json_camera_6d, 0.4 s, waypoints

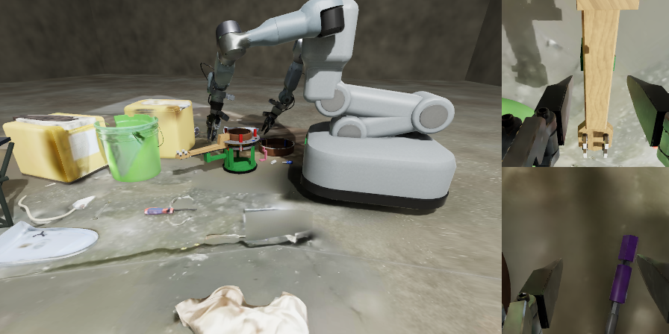R 95 -263 1910, -51 80 33, -26 -50 83, 61. L -210 -151 1332, -21 94 25, 58 33 -74, 42. Camera 603, 0 -92 -40
{"right": {"position": [0.095, -0.263, 1.910], "rotation": [-0.823, -0.336, -0.458, -0.255, -0.502, 0.826], "gripper": 0.061}, "left": {"position": [-0.210, -0.151, 1.332], "rotation": [0.786, 0.011, 0.619, 0.581, 0.328, -0.744], "gripper": 0.042}}

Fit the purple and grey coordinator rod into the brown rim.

{"right": {"position": [0.133, -0.261, 1.969], "rotation": [-0.864, -0.478, -0.160, 0.051, -0.399, 0.916], "gripper": 0.060}, "left": {"position": [-0.209, -0.150, 1.331], "rotation": [0.784, 0.018, 0.621, 0.580, 0.335, -0.742], "gripper": 0.043}}
